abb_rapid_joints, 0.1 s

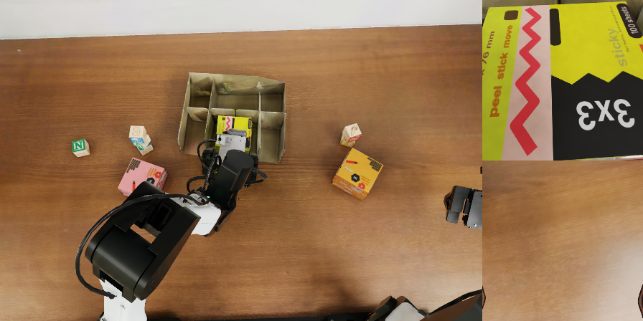R joints -51 74 55 -49 -17 -34, 221 -433 144, 43 -9 -90, -22 -97 -2, 100. L joints -37 115 44 33 -22 -16, 401 34 17, 81 -13 -57, -16 -99 0, 78. Camera 32 33 899, 37 -2 -93, -3 -100 1
T_ROB_R: MoveAbsJ [-51.2,74.2,54.9,-49.5,-17.3,-33.7], vmax, fine, tool0;
T_ROB_R: g_MoveTo 99.9;
T_ROB_L: MoveAbsJ [-36.6,115.4,44.2,33.0,-22.1,-15.8], vmax, fine, tool0;
T_ROB_L: g_MoveTo 78.0;

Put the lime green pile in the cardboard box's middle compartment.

T_ROB_R: g_MoveTo 100.2;
T_ROB_L: MoveAbsJ [-36.4,117.7,44.3,30.5,-21.1,-15.7], vmax, fine, tool0;
T_ROB_L: g_MoveTo 90.7;
